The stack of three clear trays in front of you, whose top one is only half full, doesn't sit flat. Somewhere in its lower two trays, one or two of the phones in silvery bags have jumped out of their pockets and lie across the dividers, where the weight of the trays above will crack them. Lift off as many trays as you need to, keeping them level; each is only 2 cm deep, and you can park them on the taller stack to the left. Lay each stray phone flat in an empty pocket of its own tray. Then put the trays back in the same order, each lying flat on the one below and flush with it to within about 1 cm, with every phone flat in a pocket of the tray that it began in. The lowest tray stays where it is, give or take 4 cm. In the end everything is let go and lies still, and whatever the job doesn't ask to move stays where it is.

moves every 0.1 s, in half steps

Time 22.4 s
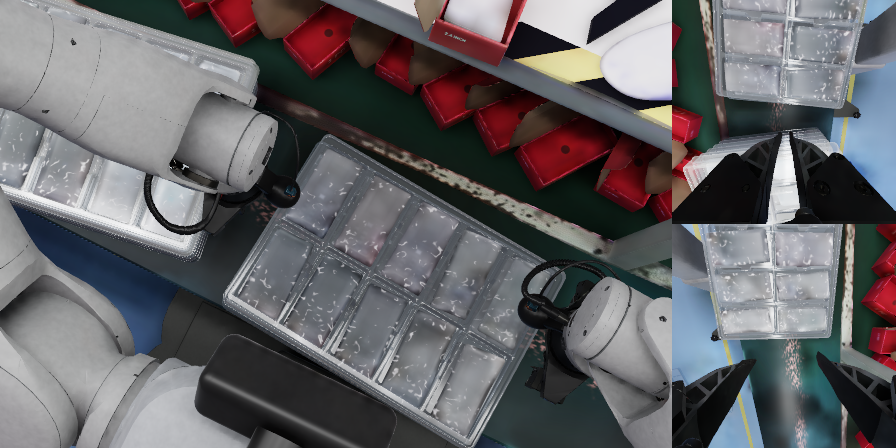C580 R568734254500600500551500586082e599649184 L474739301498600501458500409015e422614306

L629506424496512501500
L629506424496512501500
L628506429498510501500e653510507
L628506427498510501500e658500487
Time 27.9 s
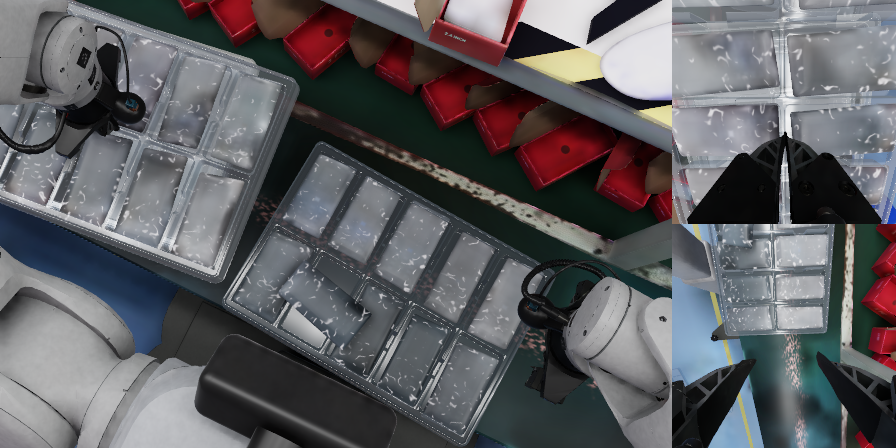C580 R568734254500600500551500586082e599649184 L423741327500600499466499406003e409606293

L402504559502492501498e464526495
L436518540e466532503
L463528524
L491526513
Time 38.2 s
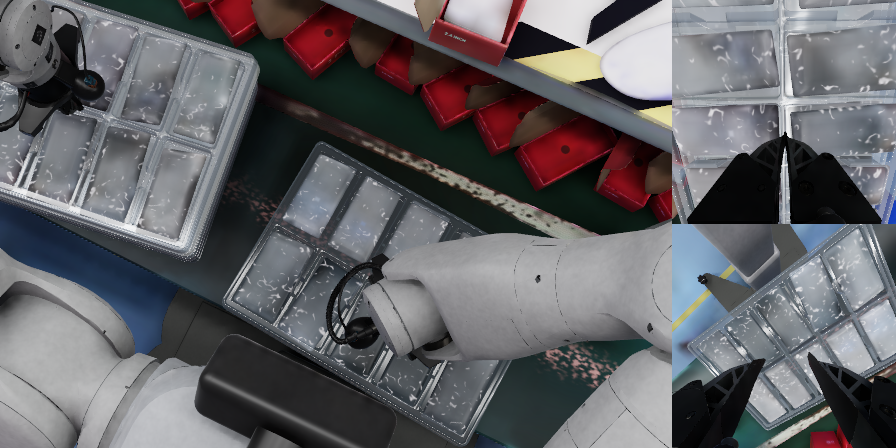C580 R524752263500600500460500592060e571622255 L411747335500600500469500405003e403613295

R610454477500566500500e610472378
R610454479500566500500e598476362
R608454478500568500500
R608454480502568499500
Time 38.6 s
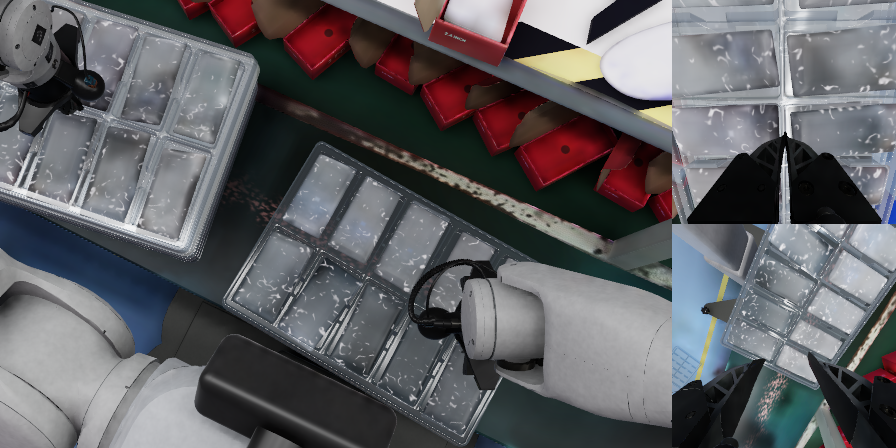C580 R546743258500600500507500600060e588617229 L411747335500600500469500405003e403613295

R603456481502564499500
R597458485500560500500
R578466490500546500500e512502397
R561474496501534498500e507506424
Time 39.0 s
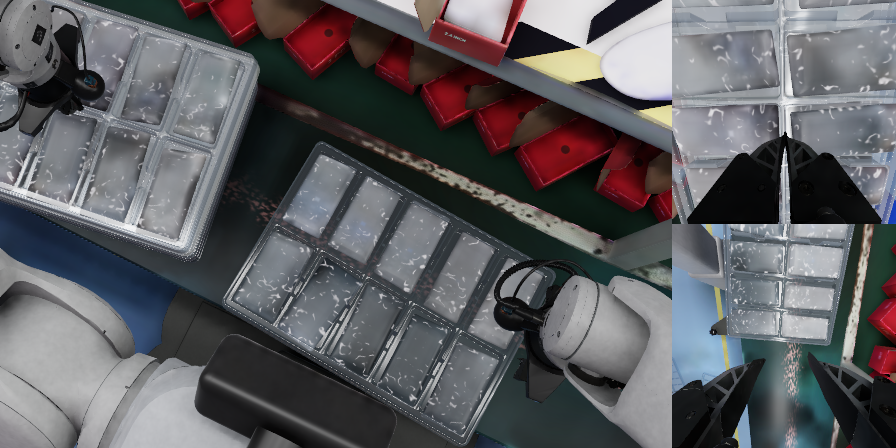C580 R564736255500600499542501591060e593615206 L411747335500600500469500405003e403613295

R536486497502522499500
R524490498502514499500
R512496497500508500500
R504498501
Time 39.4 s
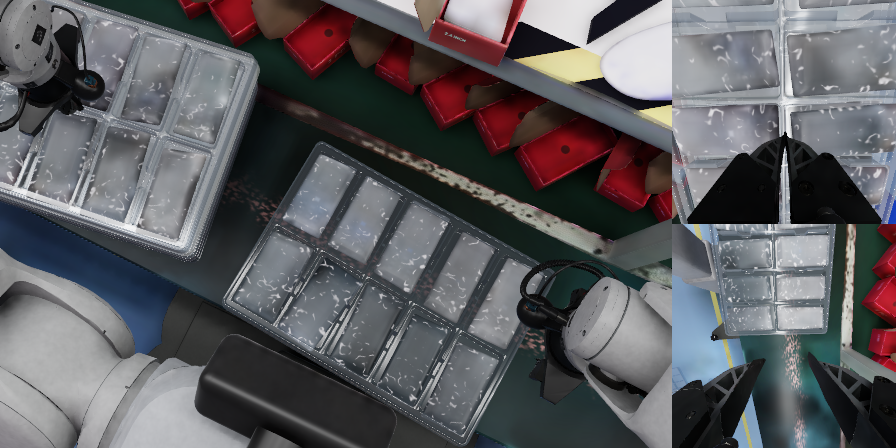C580 R568734254500600500550500587060e593615200 L411747335500600500469500405003e403612295

hold
hold
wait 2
L500488500
L500478500
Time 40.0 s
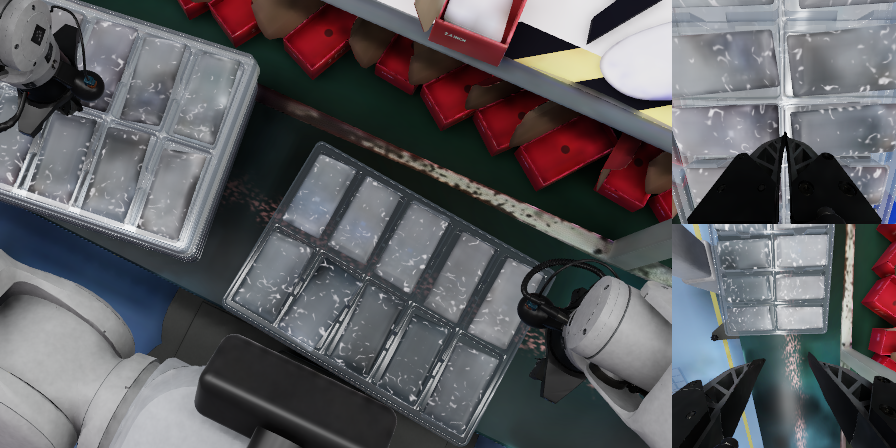C580 R568734254500600500550500586060e593615200 L411746334500600500469500405003e403612294

L517468493
L534466487
L570476469502504499498
L596486456502506499498
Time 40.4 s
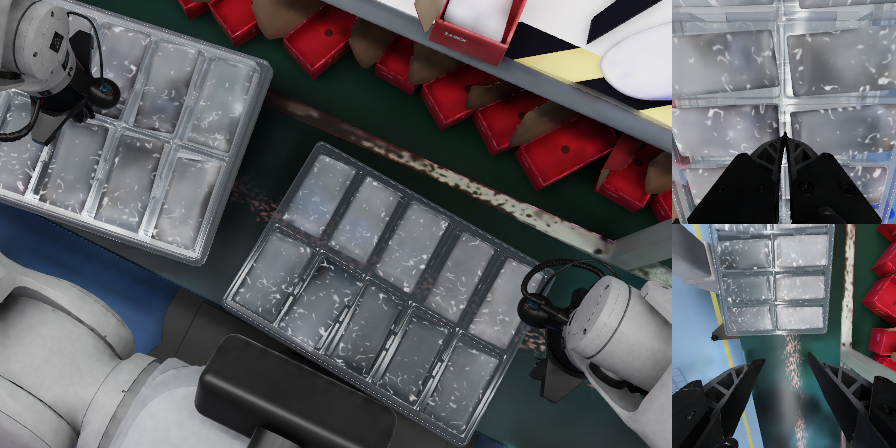C580 R568734254500600500550500586060e593615200 L420742329499600499468499405003e406607292

L620492443501508498498
L619494442502508499498
L620496437499510498498e506512515
L619498435499510498498e504524524
